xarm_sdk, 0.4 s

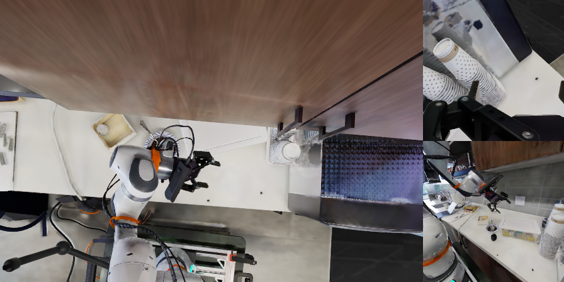R 377 -110 343, -3 -88 -47, -80 30 -51, 88. Camera 350 -92 1560, 11 1 -99, 13 -99 1
arm.set_servo_cartesian([377.0, -109.6, 343.5, -132.5, -45.8, -148.6])
arm.set_gripper_position(850)

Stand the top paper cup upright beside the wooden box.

arm.set_servo_cartesian([418.7, -216.9, 297.1, -83.3, -71.3, -170.7])
